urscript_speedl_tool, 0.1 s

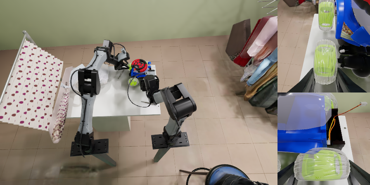R 56 887 590, -8 54 84, 100 1 9, 71. L -87 873 706, 76 64 11, 14 0 -99, 33. Camera 941, -1 87 49, 100 1 0

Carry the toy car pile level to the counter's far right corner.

speedl(in_tool([-0.063, 0.032, 0.012, -0.12, -0.15, -0.02]), a=5) # right
rq_move(104) # right
speedl(in_tool([-0.037, 0.011, 0.020, -0.01, -0.06, -0.08]), a=5) # left
rq_move(204) # left
